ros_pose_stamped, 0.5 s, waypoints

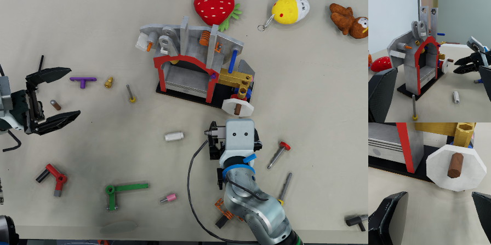R 311 -140 52, 90 0 -43, 2 -100 4, 67. L 324 157 181, 33 -94 11, -94 -33 1, 82. Camera 80 -42 663, 36 0 -93, 0 -100 0
right_pose: {position: {x: 0.3112, y: -0.1398, z: 0.0525}, orientation: {x: 0.845, y: 0.022, z: 0.534, w: 0.013}}
right_gripper: {position: 0.0673}
left_pose: {position: {x: 0.3238, y: 0.1570, z: 0.1808}, orientation: {x: 0.544, y: -0.383, z: 0.606, w: 0.436}}
left_gripper: {position: 0.0820}

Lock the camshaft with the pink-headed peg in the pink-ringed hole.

right_pose: {position: {x: 0.2865, y: -0.1240, z: 0.0513}, orientation: {x: 0.831, y: 0.200, z: 0.512, w: -0.084}}
right_gripper: {position: 0.0615}
left_pose: {position: {x: 0.3238, y: 0.1569, z: 0.1807}, orientation: {x: 0.544, y: -0.383, z: 0.606, w: 0.436}}
